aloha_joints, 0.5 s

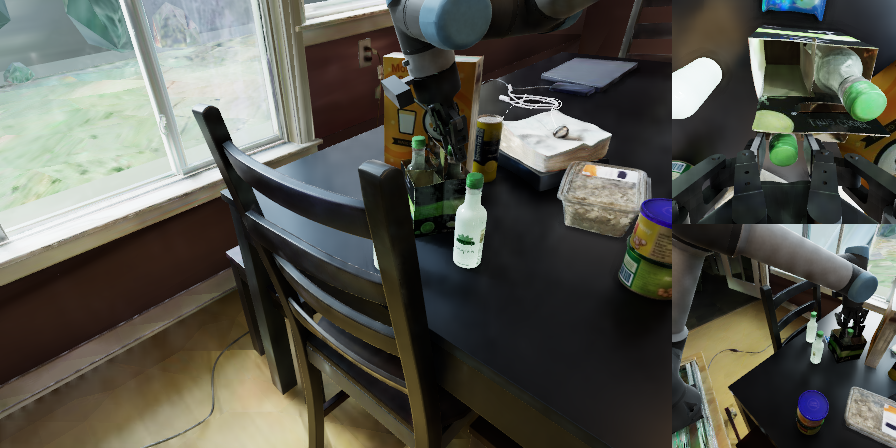R joints -194 -58 84 -115 -108 -87, 667 -102 161, -9 -30 -95, 96 -29 0, 36. Camera 96 396 482, 77 -34 -53, -45 -89 -8
[-3.379, -1.018, 1.463, -1.999, -1.883, -1.512, 0.42]

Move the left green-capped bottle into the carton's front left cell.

[-3.375, -1.042, 1.404, -1.914, -1.883, -1.508, 0.42]
